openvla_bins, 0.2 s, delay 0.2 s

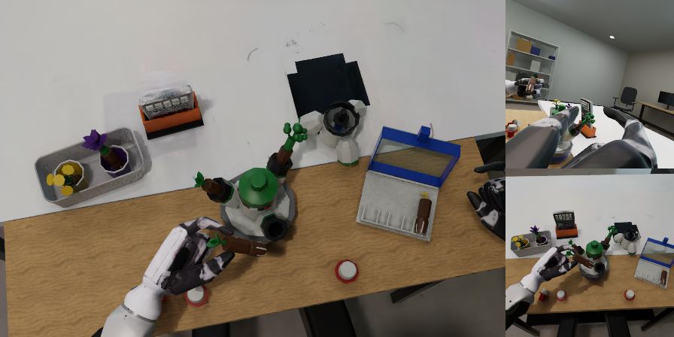R 314 22 796, -91 -37 -18, 35 -93 10, 29, tips 1 94 168, 0 142 179, -12 94 122, -29 102 125, -46 105 121. L -33 104 781, 97 -9 -20, -8 -99 10, 21, tips -2 108 157, -3 155 161, 11 110 106, 31 106 108, 49 108 108. Camera 1005, 0 -35 -94

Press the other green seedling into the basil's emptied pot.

129 128 127 128 128 128 94 128 128 128 128 128 128 128 128 128 128 128 128 128 128 128 131 134 133 142 103 134 0 128 128 128 128 128 128 128 128 128 128 128 128 128 128 128
